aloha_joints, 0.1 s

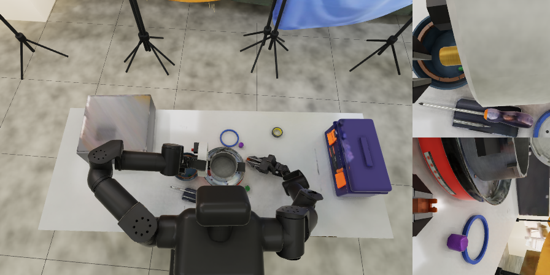R joints -25 -33 63 -34 -43 -42 46, 414 -207 20, 40 83 -39, 90 -43 1, 17. L joints -87 51 -110 -135 38 72 -25, 311 166 169, 5 -4 -100, -99 12 -6, 23. Camera -19 35 1404, 38 1 -92, 3 -100 0
[-1.516, 0.888, -1.917, -2.362, 0.669, 1.254, -0.443, 0.22, -0.442, -0.576, 1.098, -0.595, -0.744, -0.732, 0.808, 0.16]

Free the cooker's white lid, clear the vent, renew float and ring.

[-1.463, 0.887, -1.944, -2.417, 0.666, 1.290, -0.382, 0.23, -0.443, -0.575, 1.099, -0.593, -0.744, -0.729, 0.808, 0.00]
